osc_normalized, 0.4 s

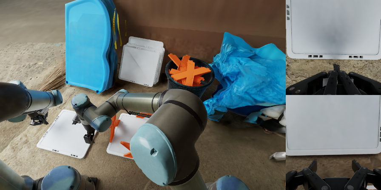R 287 298 29, 0 0 -100, 98 -18 0, 88. L 346 626 40, 0 0 -100, -98 18 0, 0. Camera -126 4 853, 67 4 -74, 6 -100 0

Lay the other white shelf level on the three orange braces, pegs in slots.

[0.001, -0.003, -0.002, 0.000, 0.000, 0.000, -1.00, 0.000, 0.000, 0.000, 0.000, 0.000, 0.000, 1.00]
